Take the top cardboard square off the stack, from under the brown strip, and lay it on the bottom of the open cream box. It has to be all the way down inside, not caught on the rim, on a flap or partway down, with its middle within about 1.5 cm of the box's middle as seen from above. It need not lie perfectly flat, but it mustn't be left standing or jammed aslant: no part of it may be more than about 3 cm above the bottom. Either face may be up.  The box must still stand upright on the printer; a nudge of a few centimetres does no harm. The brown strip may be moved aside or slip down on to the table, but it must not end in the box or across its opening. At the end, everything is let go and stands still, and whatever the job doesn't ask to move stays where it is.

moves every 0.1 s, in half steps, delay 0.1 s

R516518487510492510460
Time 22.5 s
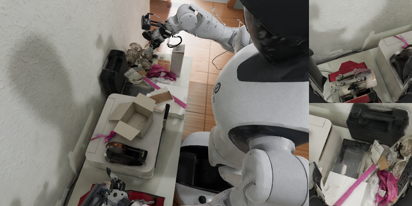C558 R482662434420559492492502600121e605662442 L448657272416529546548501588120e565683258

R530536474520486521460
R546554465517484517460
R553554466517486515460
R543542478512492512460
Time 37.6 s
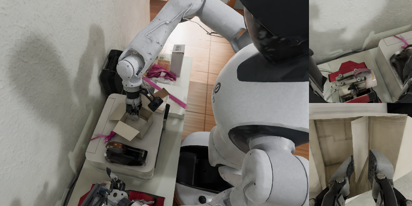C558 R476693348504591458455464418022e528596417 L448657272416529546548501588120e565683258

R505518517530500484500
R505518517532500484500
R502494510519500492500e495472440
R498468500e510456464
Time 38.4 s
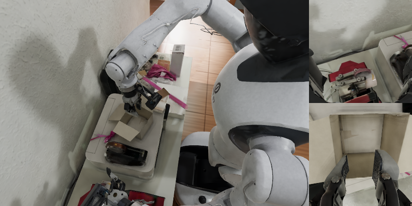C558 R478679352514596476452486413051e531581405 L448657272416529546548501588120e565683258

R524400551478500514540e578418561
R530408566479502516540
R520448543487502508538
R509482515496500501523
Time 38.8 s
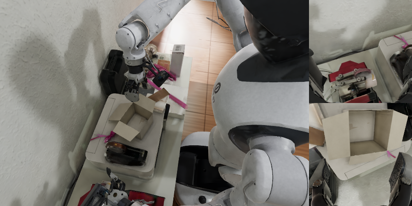C558 R482663361506593463454470417104e542570415 L448657272416529546548501588120e565683258

R504500499500500498508
hold
hold
hold
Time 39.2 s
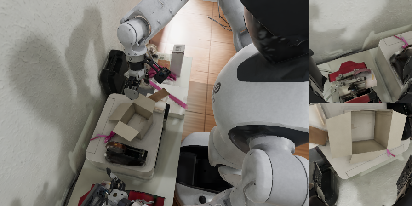C558 R483662362506593463454470417120e544569417 L448657272416529546548501588120e565683258

hold
hold
hold
hold
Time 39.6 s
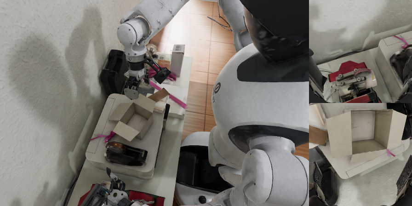C558 R483662362506593463453470417120e544569417 L448657272416529546548501588120e565683258

hold
hold
hold
hold
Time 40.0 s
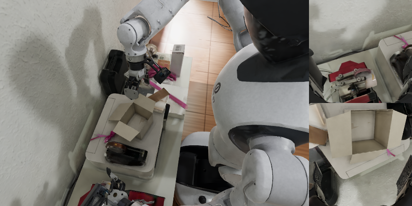C558 R483662362506593463453470417120e544569417 L448657272416529546548501588120e565683258

hold
hold
hold
hold
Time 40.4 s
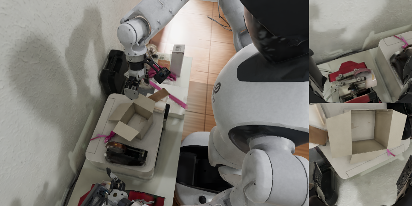C558 R483662362506593463453470417120e544569417 L448657272416529546548501588120e565683258

done
